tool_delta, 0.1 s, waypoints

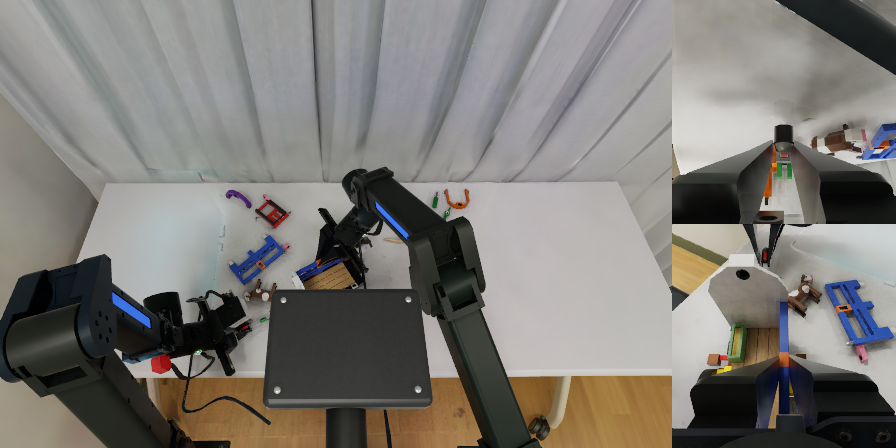R -34 765 371, -61 71 -35, -50 -1 86, 8. L -192 822 242, 61 71 36, -49 -3 87, 14. Camera 852, 0 85 52, 100 0 0

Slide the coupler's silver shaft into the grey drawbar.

R501500500500500500492 L487501513499500499486
